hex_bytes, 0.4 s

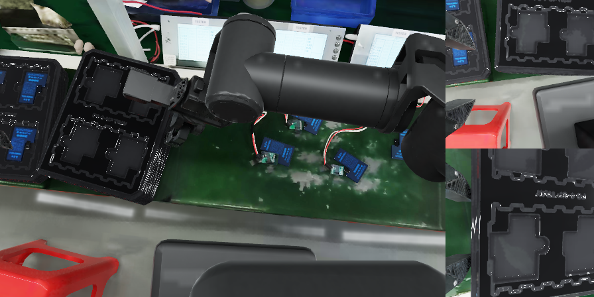R -100 751 248, -34 93 16, 27 -7 96, 71. L -399 644 123, 14 99 -2, -24 2 -97, 69. Camera 844, 0 97 23, 100 0 0

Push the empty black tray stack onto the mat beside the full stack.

6C082082A7FE75780B59C80C8008008008008005AB
